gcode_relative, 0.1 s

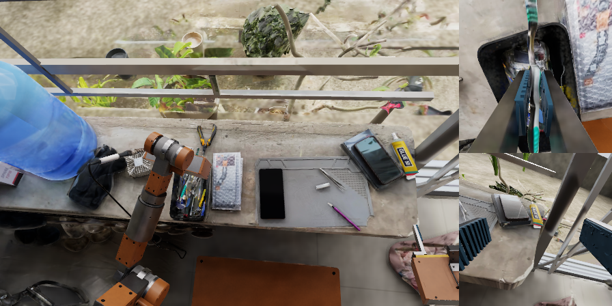R 392 -401 143, 94 -1 -35, 10 -96 27, 88. L 530 251 87, 10 -1 -99, -22 -98 -1, 10. Camera 304 33 870, 34 12 -93, 8 -99 -10

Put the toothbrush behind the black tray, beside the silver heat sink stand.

T2 G91 G1 X24.1 Y17.6 Z-1.9 A-0.1 B-0.5 C-0.6 S0.0
